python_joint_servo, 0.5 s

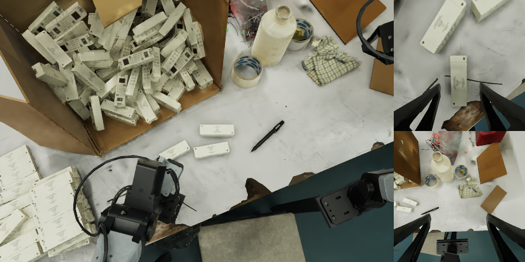R joints -13 76 98 -84 -5 -11, 269 -357 304, 47 -2 -88, -2 -100 1, 98. L joints -35 72 34 -34 3 9, 196 159 34, 23 -23 -94, -71 -70 0, 71. Camera 100 106 754, 29 -12 -95, -37 -93 0
right.servo_j([-0.229, 1.330, 1.715, -1.473, -0.088, -0.187])
right.gripper.move(0.098)
left.servo_j([-0.613, 1.256, 0.601, -0.587, 0.061, 0.163])
left.gripper.move(0.071)

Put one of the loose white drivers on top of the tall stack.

left.servo_j([-0.611, 1.292, 0.553, -0.502, 0.059, 0.164])
left.gripper.move(0.070)
